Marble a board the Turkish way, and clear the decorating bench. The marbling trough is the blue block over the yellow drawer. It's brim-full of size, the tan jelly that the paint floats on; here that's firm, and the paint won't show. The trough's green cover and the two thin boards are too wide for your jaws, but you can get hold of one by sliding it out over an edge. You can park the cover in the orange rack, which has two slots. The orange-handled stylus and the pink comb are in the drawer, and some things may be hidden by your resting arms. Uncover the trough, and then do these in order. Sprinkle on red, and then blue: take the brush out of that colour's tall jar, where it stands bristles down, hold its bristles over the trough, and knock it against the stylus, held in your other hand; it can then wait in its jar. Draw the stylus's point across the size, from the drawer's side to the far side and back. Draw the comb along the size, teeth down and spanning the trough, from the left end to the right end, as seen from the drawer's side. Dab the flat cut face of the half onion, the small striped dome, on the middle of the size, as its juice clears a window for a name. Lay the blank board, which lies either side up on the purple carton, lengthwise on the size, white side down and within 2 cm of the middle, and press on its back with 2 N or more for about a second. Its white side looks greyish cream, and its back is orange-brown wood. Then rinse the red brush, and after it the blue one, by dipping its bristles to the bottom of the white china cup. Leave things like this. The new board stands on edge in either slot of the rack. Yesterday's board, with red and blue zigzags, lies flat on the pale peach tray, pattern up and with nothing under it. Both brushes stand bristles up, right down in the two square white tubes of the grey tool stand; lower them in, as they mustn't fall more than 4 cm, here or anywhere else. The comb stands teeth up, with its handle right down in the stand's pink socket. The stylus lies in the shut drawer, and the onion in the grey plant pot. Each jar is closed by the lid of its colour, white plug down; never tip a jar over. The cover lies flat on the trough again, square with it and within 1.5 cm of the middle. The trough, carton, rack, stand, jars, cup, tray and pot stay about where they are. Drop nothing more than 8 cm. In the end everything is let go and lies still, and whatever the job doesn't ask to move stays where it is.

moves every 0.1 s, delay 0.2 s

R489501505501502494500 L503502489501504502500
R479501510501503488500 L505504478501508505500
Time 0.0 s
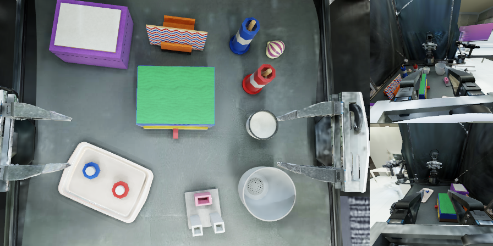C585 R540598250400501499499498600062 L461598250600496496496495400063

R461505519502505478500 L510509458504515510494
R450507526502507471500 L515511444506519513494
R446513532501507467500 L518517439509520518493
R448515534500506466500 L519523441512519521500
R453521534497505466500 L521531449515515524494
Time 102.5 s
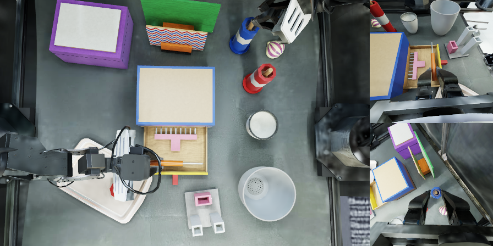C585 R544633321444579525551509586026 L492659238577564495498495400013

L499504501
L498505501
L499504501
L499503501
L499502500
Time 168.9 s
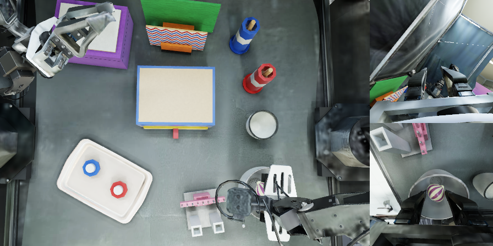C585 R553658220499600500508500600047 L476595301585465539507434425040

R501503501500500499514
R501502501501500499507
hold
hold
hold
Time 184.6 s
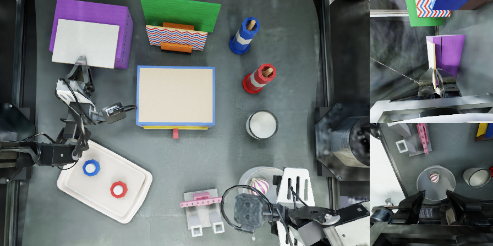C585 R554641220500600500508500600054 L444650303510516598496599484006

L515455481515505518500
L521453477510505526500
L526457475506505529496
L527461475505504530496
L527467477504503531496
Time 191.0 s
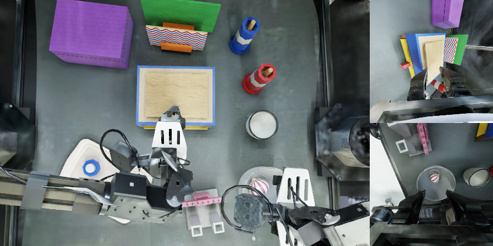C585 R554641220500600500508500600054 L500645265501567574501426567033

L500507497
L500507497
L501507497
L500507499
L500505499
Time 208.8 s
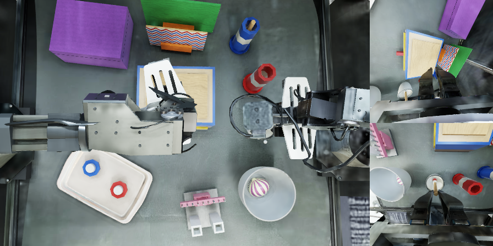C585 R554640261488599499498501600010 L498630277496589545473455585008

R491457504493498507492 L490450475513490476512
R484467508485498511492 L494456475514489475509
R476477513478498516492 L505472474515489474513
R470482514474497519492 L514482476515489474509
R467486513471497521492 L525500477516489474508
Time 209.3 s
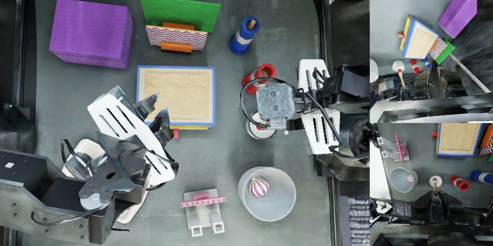C585 R551623263481597488493511599010 L494608266518577562443457570025

R466485513471497522492 L534514479516489475500
R467484512470497521492 L541527482515490478500
R467484513470496521492 L544533483514491480500
R467483513470496522492 L537528488510493484500
R467482513470496522492 L529521491507496488500
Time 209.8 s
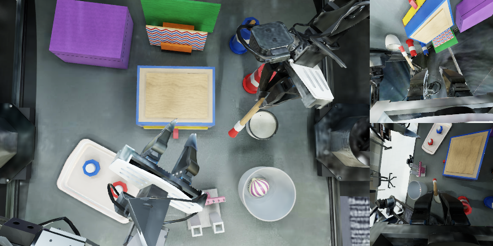C585 R537619270456571445476550583010 L508613255530549582416473547034

R473483512476497518492 L517509495504498493500
R479485509481497515492 L508502498502499496500
R488488505490498510492 L503496500
R494491502496499506492 L502497500
R497491501500500503492 L502497500
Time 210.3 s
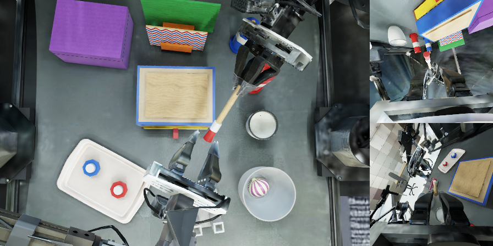C585 R528617274447539425461567563009 L515620253531542585412478543034

R498492501 L501498500
R499492501 L501498500
R499492500
R499494500
R500495500
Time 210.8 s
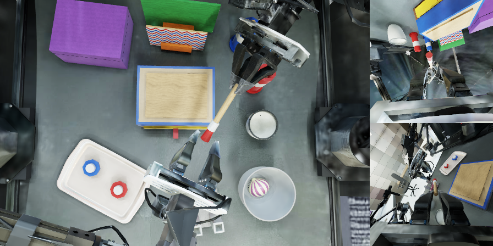C585 R527616274446536424459568561009 L516619253531541586412479542034

R500497500
R500497500
R500498500
hold
hold
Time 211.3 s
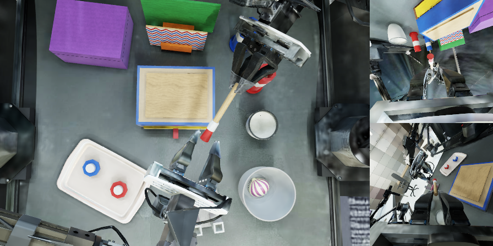C585 R527615274446536424458567561009 L516619253532541586412479542034

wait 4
L501502501
L502505504501500499500
L505508506501500497500
L506512509501500497500
L506515515
L506513520
L504510521
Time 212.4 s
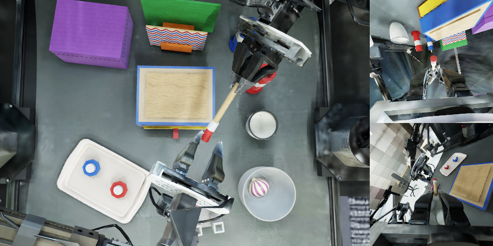C585 R527614274446536424458567561009 L518621253534539586411483543034

L503509518
L501506512
L499505509
L499504505
L499503506
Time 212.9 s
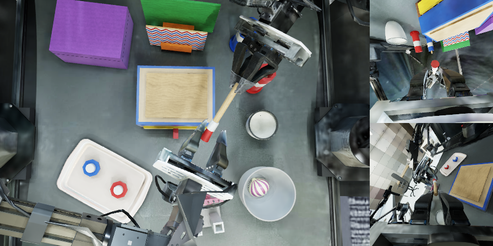C585 R527614274446536424458567561009 L520624259534539586411483543034

L498502505
L498502506
L498502504501499500466
L499501502500500500466
L499500501500500500480
L500500502500500500485
L500501501500500500485
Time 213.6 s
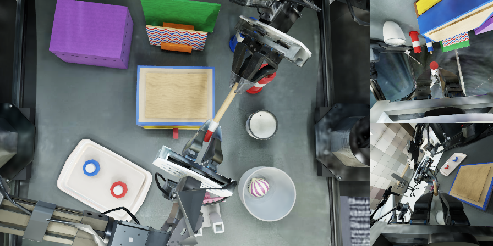C585 R527614275446536424458567561009 L519625260533538586411482542016

L500501500500500500485
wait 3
R500499500499500501517
R500500501499500501517
R500500500500500500514
R501502499
R503500504
R505498508
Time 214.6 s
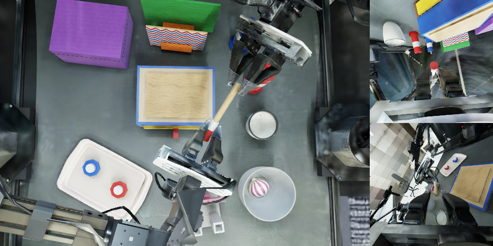C585 R526614275445535424458567561025 L519625260533538586411482542016

R510494515
R513491521
R513492520 L499499494494498501490
R510494517 L498499487487497502490
R505498510 L498499475477495504490
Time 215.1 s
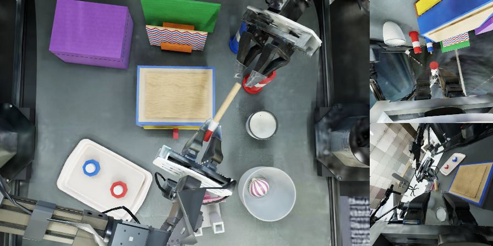C585 R530612279446535424458567561025 L519625260533539586411482542016

R501500505 L497497465469494505490
R500501503 L497497459465493505490
R499501502 L497498457463493505490
R499500502 L497499458463493506490
R499500503 L497499461463492506490
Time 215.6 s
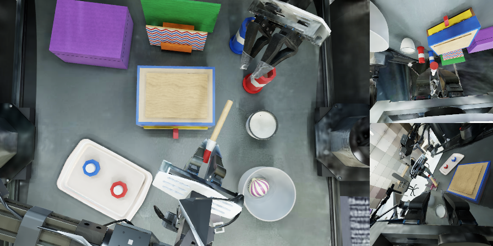C585 R532611282446535424458567561025 L517625246521575563408493538016

R499501502 L497498461463492506490
R500501501 L497499459463493506490
L497498458463493506490
L498497457462493505490
L497496457462493506490
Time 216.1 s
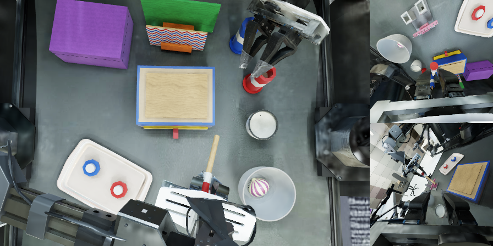C585 R532611282446536424458567561025 L515625231508597522404502528016

L497495458462493506490
L497493457462493505490
L497494456462493506490
L497490456462492505490
L496485457462492505490
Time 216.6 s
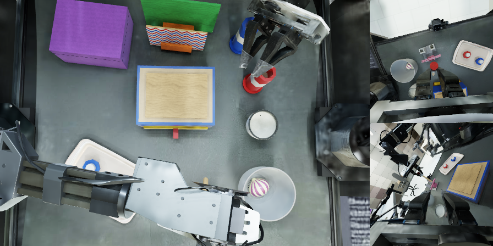C585 R532611282446536424458567561025 L514626214499595468401504515016

L496487461465492504490
L497490467470493503490
L499496478480496501490
L500497488489498499490
L501494494494499498490
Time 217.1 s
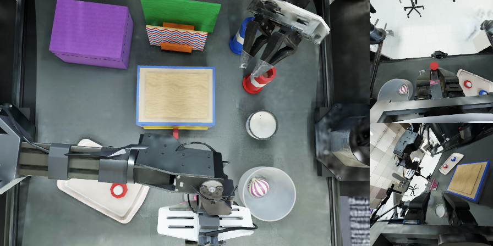C585 R532611282446536424458567561025 L512628198497568427400498502016

L500492497496499498490
L500489497497500498490
L501488498498500497490
L501488498498500497490
L501488498498500497490
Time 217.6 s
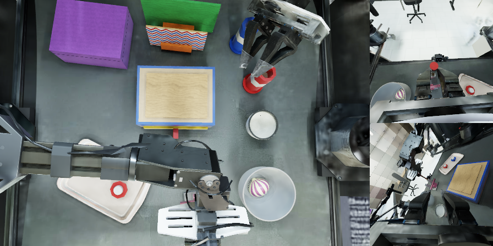C585 R532611282446536424458567561025 L512629197498566425400498501016

L501491498
L501494499
L501496499
hold
hold
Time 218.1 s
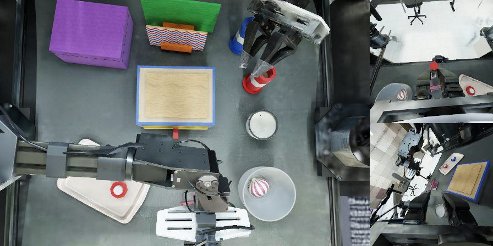C585 R532611282446536424458567561025 L512627196499565424400500501016

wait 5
L500500499
L500502499
L500506500500500502490
L500506499
L500510500
L501512500500500503490
L500514500500500504490
L500516500500500504490
L501515500500500504490
L500516500500500504490
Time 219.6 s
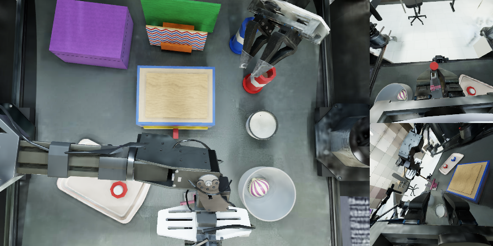C585 R532611282446536424458567561025 L512628196499565424400500501016

L500515500500500504490
L500514500500500503490
L500512500500500503490
L500510500
L500511500
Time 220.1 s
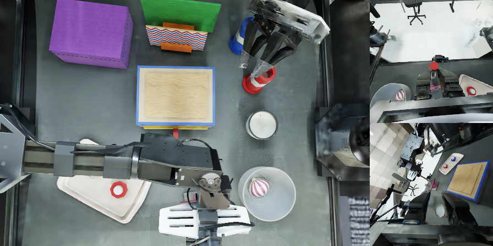C585 R532611282446536424458567561025 L513630197498564423400498501016

L499510499
L499510499
L499508499
L499505498
L498504498
L499502499
L499500498
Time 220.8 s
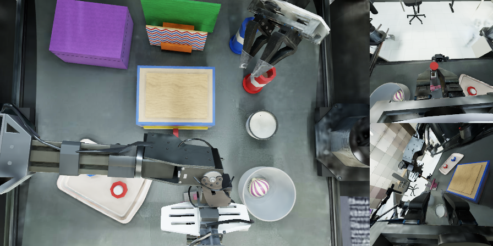C585 R532611282446536424458567561025 L513632197497564424400496501016

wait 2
R503506509506500500500 L500503500
R507512518511501499500 L500506500
R512522536522504498500 L499514500
R516528549530506498500 L498521500500500499490
R519531557534507497500 L499527501
R520530558536506497500 L499527501499500498490
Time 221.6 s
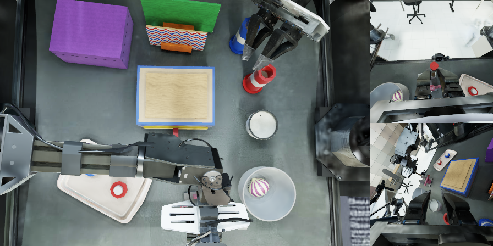C585 R536619291445552434461554575025 L513636197497565424400497501016

R520529558536506497505 L499528500
R521529558536506496505 L499527500499500498490
R518524547529506497500 L500522501
R514519537523505497500 L500517501
R508509520513503499500 L499510501
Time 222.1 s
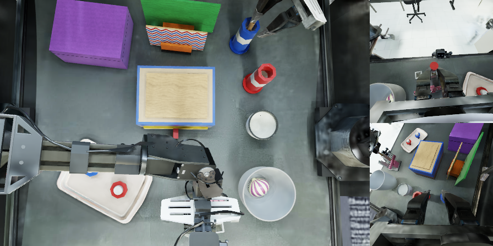C585 R544632315444578473470511595029 L512647197498564423400500502016

R504502510506502499500 L500504501
R502498504 L500502501
R501497503 L500502502
R500497502
R500496502
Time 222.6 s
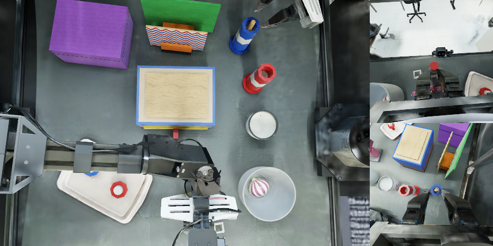C585 R546635319445582482471501596030 L512649197499564423400500501015

R500498501 L500501501500500500519
R500498501 L499501501500500500519
L500501501500500500516
hold
hold
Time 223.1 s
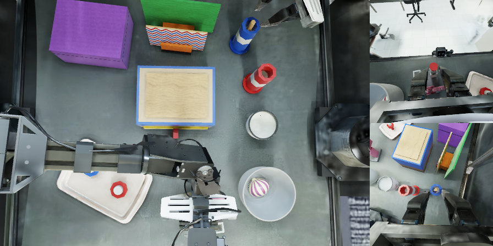C585 R546635320445582483472501596030 L512650197498564423400500502033

hold
L501494504
L500488505
L501477510
L502466513
L503464512
L504467510500500497500
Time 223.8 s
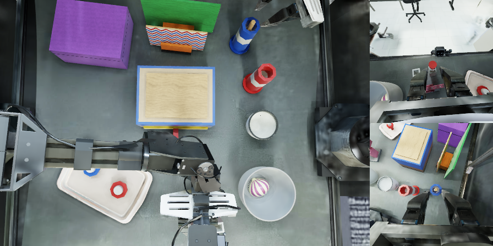C585 R546635320445582484472501596030 L512647199497564423400497502034

L503477505
L502484502
L502487501
L502487500
L501488499
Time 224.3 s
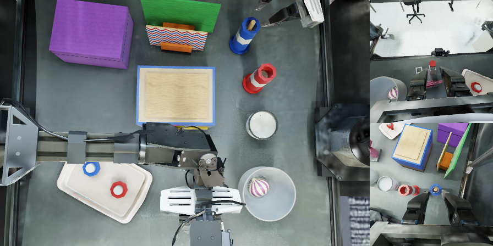C585 R546635320445582484472500596030 L512641202497564423400498502034

L502487500
L502491500
L501495500
hold
hold
hold
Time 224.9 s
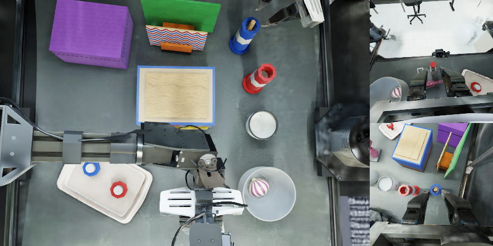C585 R546635320445582484472500596030 L512638202498564423400500502034

hold
R499503500501500500500
R498506501503500500500
R496514500
R495519498503499500500
R493522496
R493523495
R495517495
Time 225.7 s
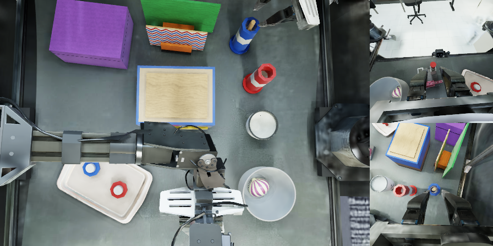C585 R546638321444582488474496596030 L512638202498564423400500502034

R497511496
R497508496
R498506497
R498506496
R498505496
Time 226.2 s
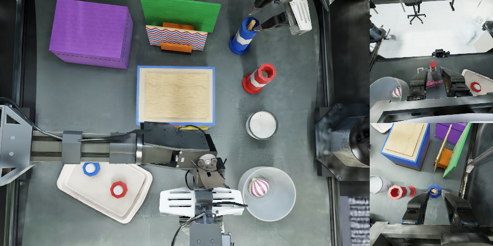C585 R545642321444582488474496596030 L512638202498564423400500502034

R498505496499499499471
R498504497499499499471
R499503499499500500483
R500502500499500500491
R500502499499500499491
